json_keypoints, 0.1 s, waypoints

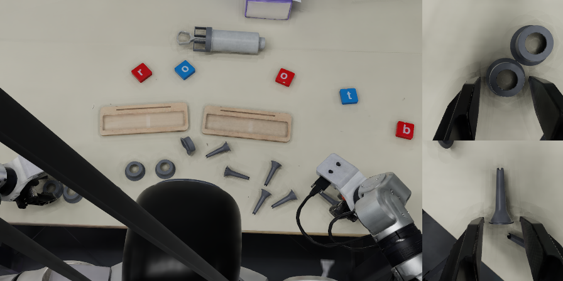R 223 -249 19, 17 20 -96, 76 -66 0, 34. L 219 297 19, 22 -39 -89, -85 -53 2, 44. Camera -77 -31 955, 40 3 -91, 7 -100 0
{"right": {"points": [201.9, -273.3, 134.6, 202.5, -231.2, 19.1, 243.0, -266.4, 19.0]}, "left": {"points": [192.0, 343.7, 126.2, 191.3, 279.8, 19.7, 245.7, 313.5, 18.4]}}

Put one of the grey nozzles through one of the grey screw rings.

{"right": {"points": [201.8, -271.9, 132.0, 201.9, -230.5, 16.3, 241.7, -265.1, 16.0]}, "left": {"points": [192.8, 342.0, 123.2, 191.9, 278.1, 16.8, 245.5, 310.6, 15.4]}}
